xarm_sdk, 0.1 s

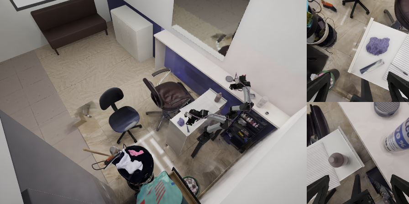R 181 -357 586, 47 -26 -84, -49 -87 0, 90. L 204 373 519, 41 26 -88, 44 -89 -5, 82. Camera -263 1209 2139, 45 -35 -82, -61 -79 0
right.set_servo_cartesian([180.8, -356.6, 586.4, 179.7, -32.5, -28.9])
right.set_gripper_position(850)
left.set_servo_cartesian([204.1, 373.3, 518.9, -176.5, -28.6, 24.7])
left.set_gripper_position(775)

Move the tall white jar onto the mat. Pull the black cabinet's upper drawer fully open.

right.set_servo_cartesian([108.0, -391.0, 578.4, 176.3, -35.4, -48.6])
left.set_servo_cartesian([168.8, 442.4, 495.2, -171.3, -37.2, 38.0])
left.set_gripper_position(668)
